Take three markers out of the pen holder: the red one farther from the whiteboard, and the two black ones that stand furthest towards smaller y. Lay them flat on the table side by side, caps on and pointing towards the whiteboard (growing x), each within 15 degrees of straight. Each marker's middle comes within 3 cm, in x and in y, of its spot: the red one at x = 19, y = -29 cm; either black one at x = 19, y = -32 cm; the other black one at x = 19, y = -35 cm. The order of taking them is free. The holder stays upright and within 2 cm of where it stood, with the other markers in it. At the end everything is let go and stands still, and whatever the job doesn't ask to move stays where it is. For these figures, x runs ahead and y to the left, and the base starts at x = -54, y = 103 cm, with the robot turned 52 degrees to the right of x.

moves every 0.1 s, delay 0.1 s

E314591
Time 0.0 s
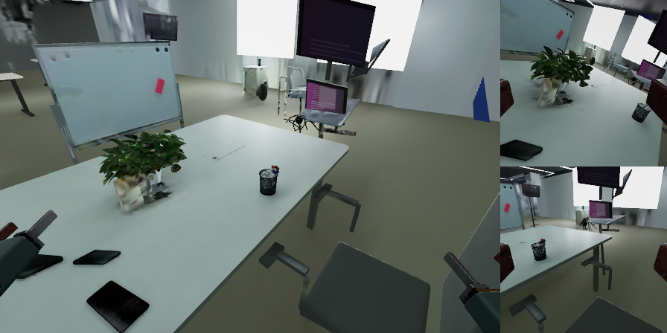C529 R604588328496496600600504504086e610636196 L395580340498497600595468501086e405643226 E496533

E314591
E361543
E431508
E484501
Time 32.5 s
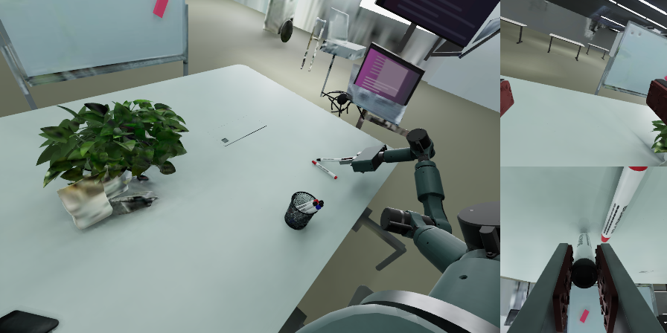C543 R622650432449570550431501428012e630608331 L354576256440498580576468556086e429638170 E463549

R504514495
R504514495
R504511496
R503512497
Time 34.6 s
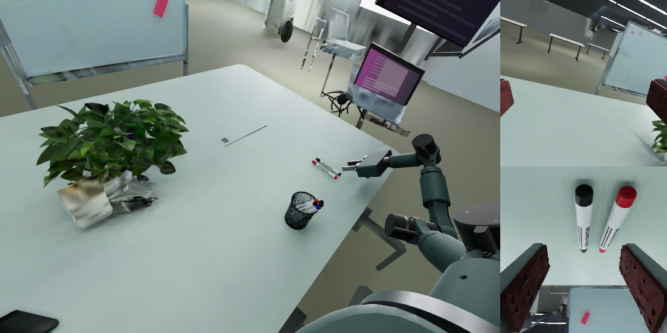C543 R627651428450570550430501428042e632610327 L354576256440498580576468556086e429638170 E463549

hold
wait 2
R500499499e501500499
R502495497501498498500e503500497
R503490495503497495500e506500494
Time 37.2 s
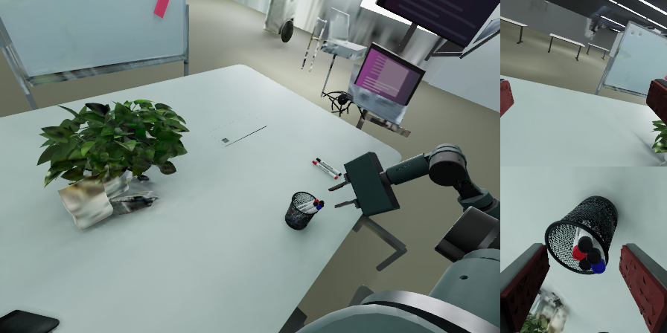C543 R586628363457587523530538412042e657599296 L354576257440498580576468556086e429638170 E463549

hold
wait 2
R497505500
R494510501
R493512502
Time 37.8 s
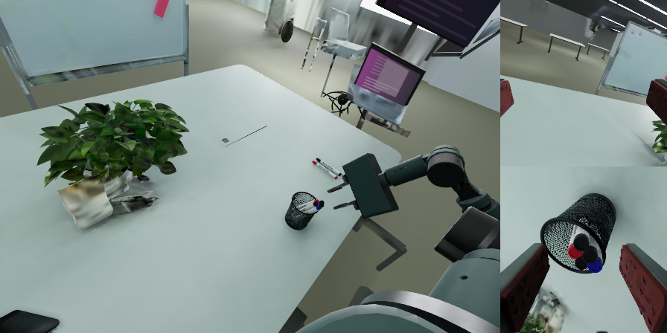C543 R585630362457587522530537412042e657600296 L354576257440498580576468556086e429638170 E463549

R493512502501500500500
R495508501
R496508502
R495511503
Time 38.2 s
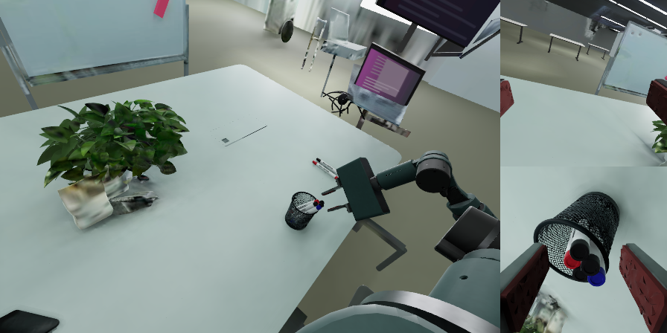C543 R582634363457587523530538413042e655602296 L354576257440498580576468556086e429638170 E463549

R495509502
R496507501
R496507502
R497506502
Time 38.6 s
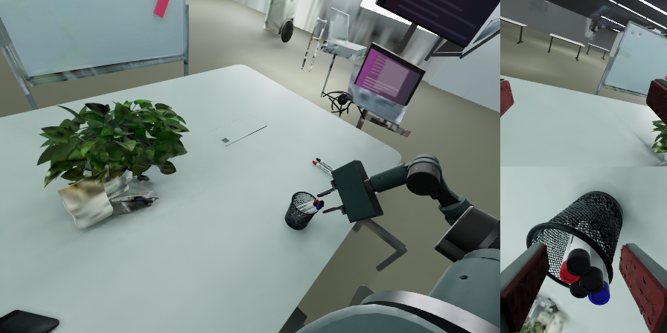C543 R580638364457587523530538413042e654604296 L354576257440498580576468556086e429638170 E463549

R498504501
R499501500500499500460
R500500500500499500460
R500500500500500500474
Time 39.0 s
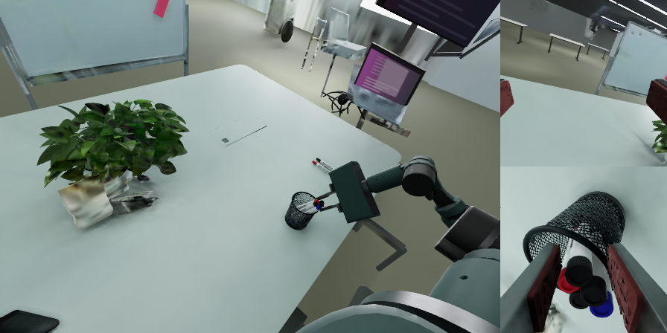C543 R580639364457587523531538413020e653604296 L354576256440498580576468556086e429638170 E463549

R500500500500500500488
R500500500500500500488
R500500500500500500488
R503494498
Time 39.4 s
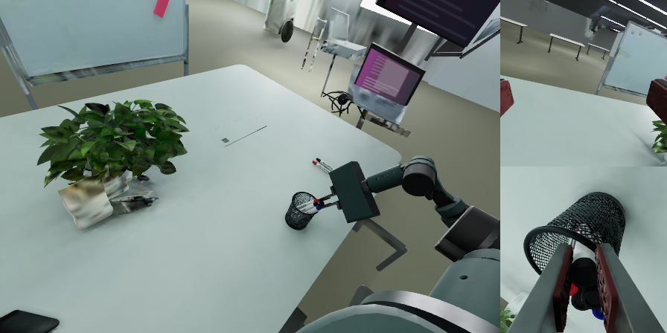C543 R580639364457587523531538413012e654604296 L354576256440498580576468556086e429638170 E463549

R506488497
R511474494
R517462491
R520455490
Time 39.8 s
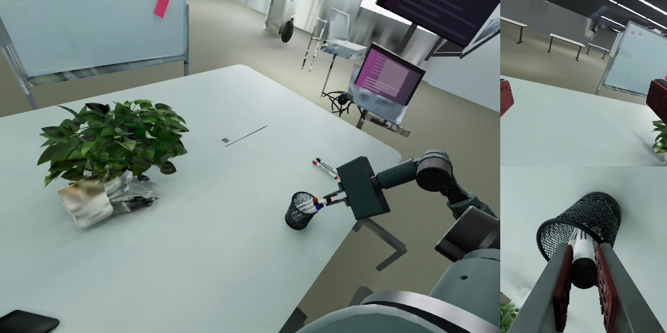C543 R583631362457587523530539413012e656600296 L354576256440498580576468556086e429638170 E463549

R522452489
R517451492
R511451495
R505472498
